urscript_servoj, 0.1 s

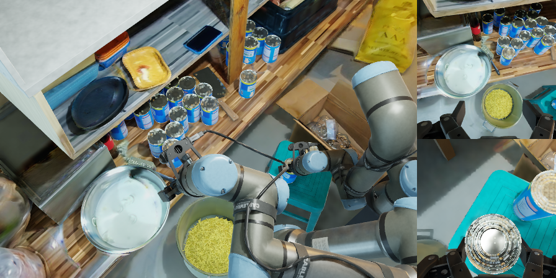R joints -30 -121 -151 2 69 90, 350 -153 -109, 32 -20 -93, -51 -86 1, 74. L joints -46 -54 -110 -85 73 40, 375 364 412, 47 0 -88, 1 -100 0, 88. Camera 26 530 1263, 41 -30 -86, -60 -80 0
servoj([-0.5194, -2.1050, -2.6433, 0.0423, 1.2070, 1.5746]) # right
rq_move(39) # right
servoj([-0.7976, -0.9489, -1.9230, -1.4846, 1.2664, 0.7007]) # left
rq_move(0) # left

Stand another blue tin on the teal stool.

servoj([-0.5189, -2.1307, -2.6406, 0.0642, 1.2065, 1.5753]) # right
rq_move(155) # right
